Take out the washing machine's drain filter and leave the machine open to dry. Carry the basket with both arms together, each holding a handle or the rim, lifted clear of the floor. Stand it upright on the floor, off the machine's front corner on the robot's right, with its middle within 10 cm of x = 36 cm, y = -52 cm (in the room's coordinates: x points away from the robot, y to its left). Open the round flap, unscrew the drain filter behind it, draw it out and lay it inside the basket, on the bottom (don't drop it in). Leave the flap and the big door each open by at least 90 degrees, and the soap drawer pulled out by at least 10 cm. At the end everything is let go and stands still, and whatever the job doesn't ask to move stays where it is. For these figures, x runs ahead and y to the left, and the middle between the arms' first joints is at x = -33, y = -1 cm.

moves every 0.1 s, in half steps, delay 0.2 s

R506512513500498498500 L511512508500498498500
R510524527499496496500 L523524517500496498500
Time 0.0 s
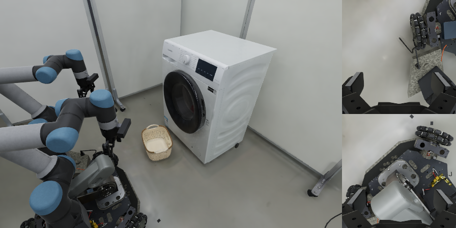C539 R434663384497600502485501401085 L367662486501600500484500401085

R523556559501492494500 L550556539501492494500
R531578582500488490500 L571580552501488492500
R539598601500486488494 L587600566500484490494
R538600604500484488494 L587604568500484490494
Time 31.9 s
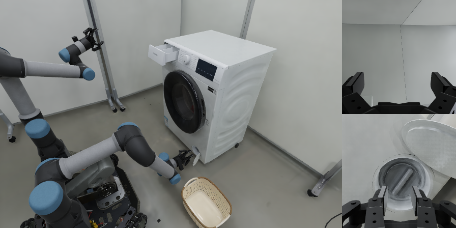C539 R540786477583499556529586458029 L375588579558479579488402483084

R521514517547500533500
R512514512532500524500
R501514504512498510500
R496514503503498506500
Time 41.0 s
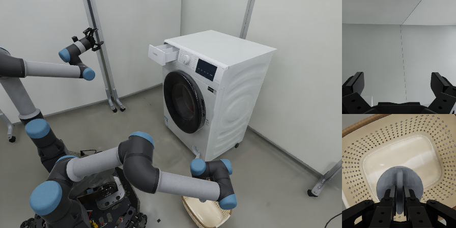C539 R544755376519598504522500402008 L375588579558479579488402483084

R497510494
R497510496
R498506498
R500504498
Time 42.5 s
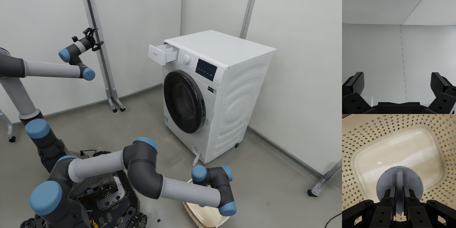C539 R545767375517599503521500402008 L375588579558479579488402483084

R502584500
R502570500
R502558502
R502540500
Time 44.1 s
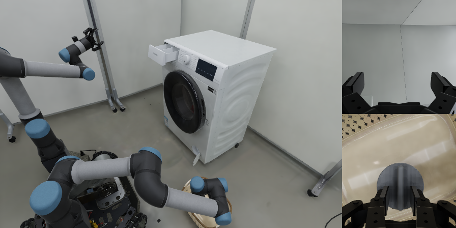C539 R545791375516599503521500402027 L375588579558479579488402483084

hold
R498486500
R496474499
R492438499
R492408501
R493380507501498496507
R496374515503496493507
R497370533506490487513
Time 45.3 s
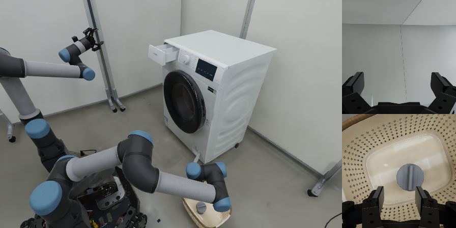C539 R542760381524597509528502404041 L375588579558479579488402483084

R492394606523462452508
R491396613527458451515
R491394613529456453508
R491398615536456454513
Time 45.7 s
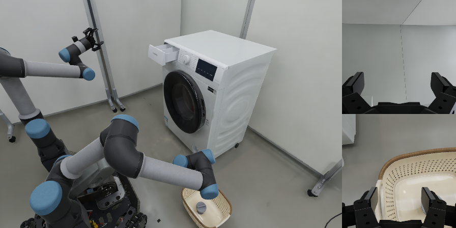C539 R540741399544585530549505413056 L375588579558479579488402483084

R491400617538456456506
R491406619544452459511
R492408621549450460505
R492410621555446463511
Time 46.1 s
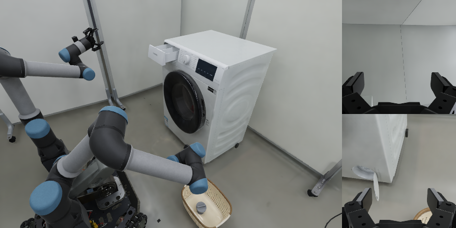C539 R538724420552560560573505432069 L375588579558479579488402483084

R494414620558446467505
R494424608552450472508
R494434598547456475500
R494454568532470483505
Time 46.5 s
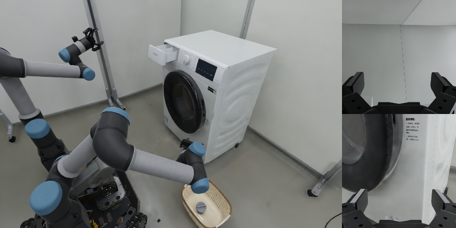C539 R537708442536523590592505462080 L375588579558479579488402483084

R497470545523478489500
R497488519509490495500
R497496509
hold
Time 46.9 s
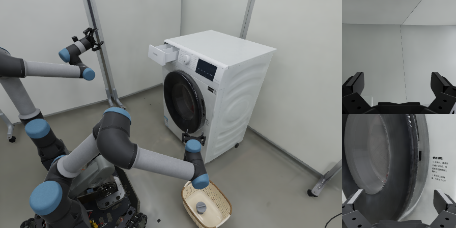C539 R537700454520501598598500480085 L375588579558479579488402483084

hold
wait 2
R502500512
R506498523
R512500551
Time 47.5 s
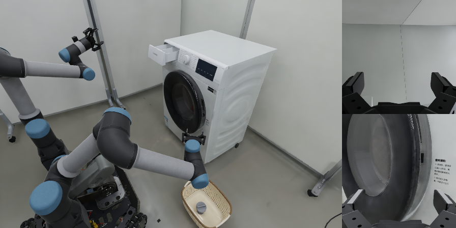C539 R537700455519500598598500481085 L375588579558479579488402483084

R517500570
R518500580
R519500574
R515500558
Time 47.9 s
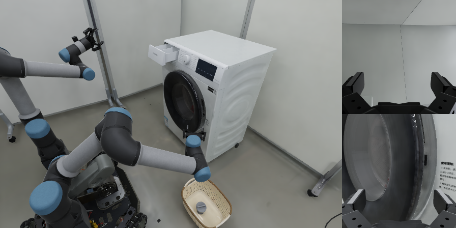C539 R539700464519500598598500481085 L375588579558479579488402483084

R511500549
R507500533
R506500525
R499500508
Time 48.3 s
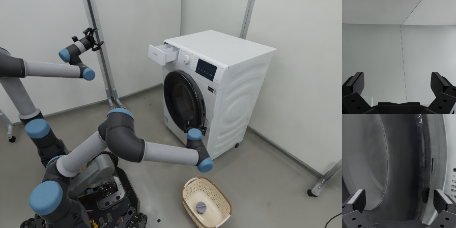C539 R541700475519500598598500481085 L375588579558479579488402483084

R494500501
R485500492
R480496491
R472492488
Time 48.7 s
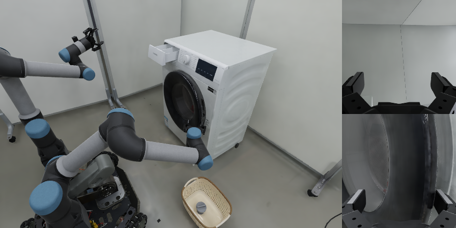C539 R540701477518500598598501482085 L375588579558479579488402483084

R470490488
R462490490
R458492492
R450492491
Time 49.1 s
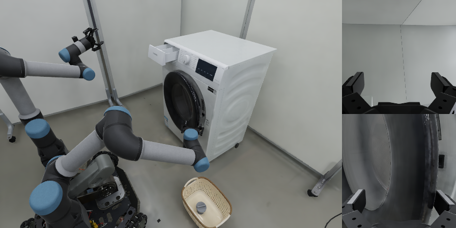C539 R536701474519500598598501481085 L375588579558479579488402483084

R446490490
R435490485
R427490483
R409490475
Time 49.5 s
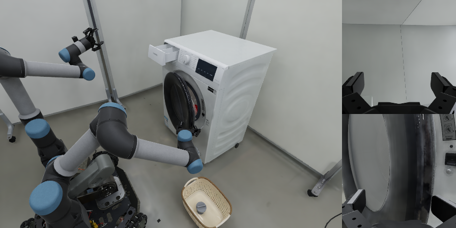C539 R527701472519500598598501481085 L375588579558479579488402483084

R397490471
R378490470496500499500
R368490471492500499500
R359490477486500502500
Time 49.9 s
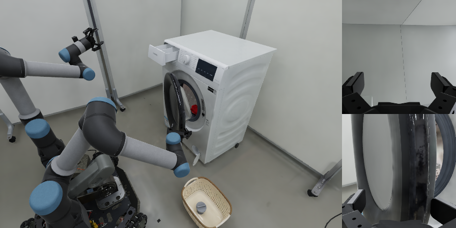C539 R511701467519501598598501481085 L375588579558479579488402483084

R356490481484500502500
R355492491482502501500
R356492497480502501500
R356492507480502501500
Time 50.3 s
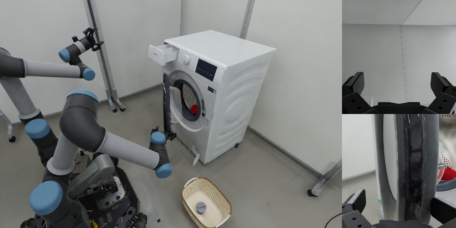C539 R485701462520510597598501480085 L375588579558479579488402483084

R356492513480502503500
R358494523480502503500
R361494529480504503500
R362494539484502500500
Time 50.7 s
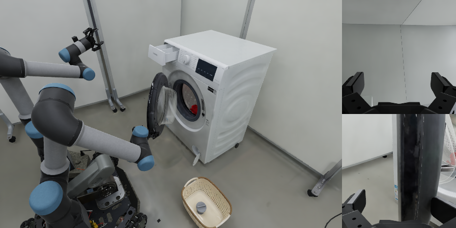C539 R462701463521521595598501478085 L375588579558479579488402483084

R363494545486502502500
R367494554492500501500
R369494558
R376494565
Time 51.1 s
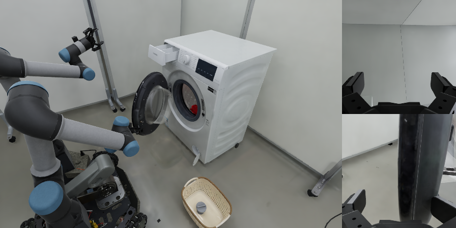C539 R434701471522533592597500476085 L375588579558479579488402483084

R383494570
R394494573
R404496573
R419496569
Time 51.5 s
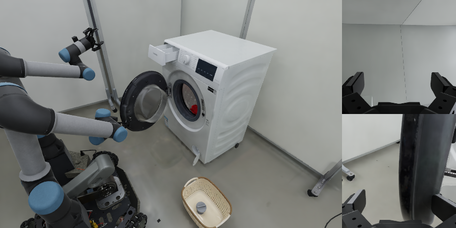C539 R414701481522534591597500476085 L375588579558479579488402483084

R429496567
R440496562
R446498561
R456498555
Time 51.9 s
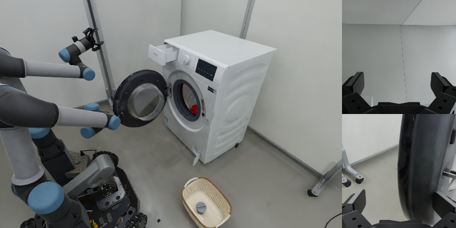C539 R396701495522534591597500476085 L375588579558479579488402483084

R461498550
R466496545
R468498543
R474498540
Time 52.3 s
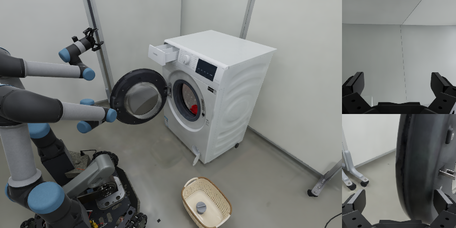C539 R387701505522534591597500476085 L375588579558479579488402483084

R477498536
R480498531
R482498529
R482498529
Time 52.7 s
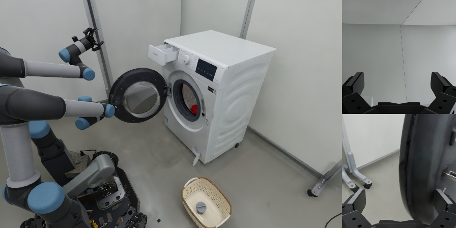C539 R382701512522534591597500476085 L375588579558479579488402483084

R484498529
R487498524
R491498520
R496498511
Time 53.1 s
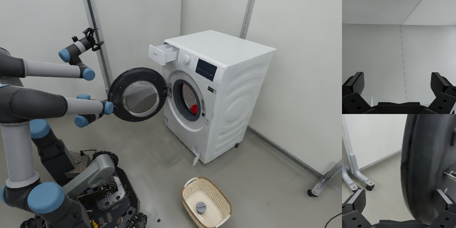C539 R379701516522534591597500476085 L375588579558479579488402483084

R499498506
hold
hold
R503498493
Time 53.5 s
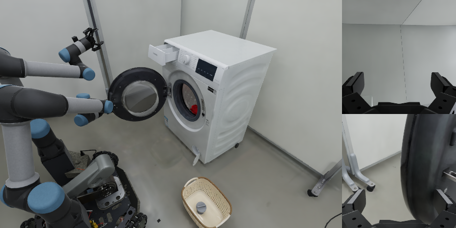C539 R378701518522534591597500476085 L375588579558479579488402483084

R504496485
R509492462
R512488448
R520486434
R524484434
R536484428
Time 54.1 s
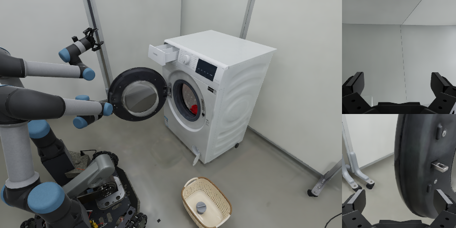C539 R379701511522534591597500476085 L375588579558479579488402483084

R545482424
R559482420
R567482419
R568484425
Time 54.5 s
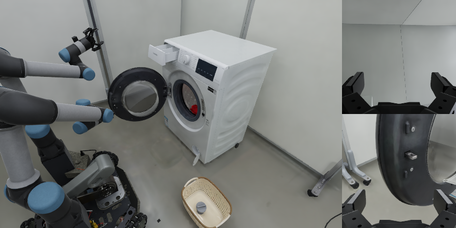C539 R386699498522534591597500476085 L375588579558479579488402483084

R563484432
R545486451
R531490465
R514494486
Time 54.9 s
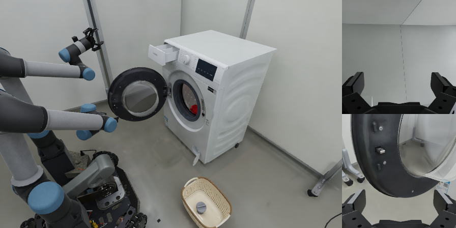C539 R397697485522534591597500476085 L375588579558479579488402483084

R507496493
R502496498
R502496498
R502496500
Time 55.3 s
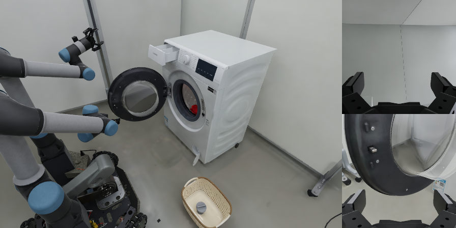C539 R400696482522534591597500476085 L375588579558479579488402483084

R502496500
hold
hold
hold
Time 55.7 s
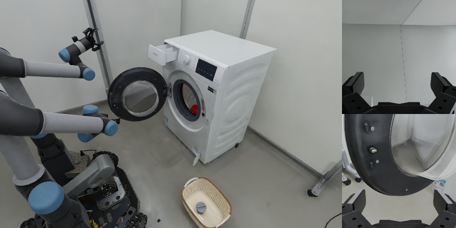C539 R400696482522534591597500476085 L375588579558479579488402483084

hold
hold
hold
hold
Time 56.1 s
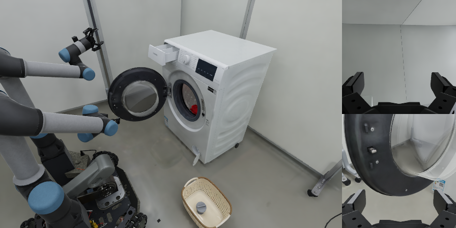C539 R400696482522534591597500476085 L375588579558479579488402483084

hold
hold
hold
hold
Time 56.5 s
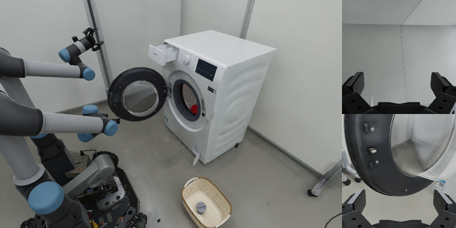C539 R400696482522534591597500476085 L375588579558479579488402483084

done
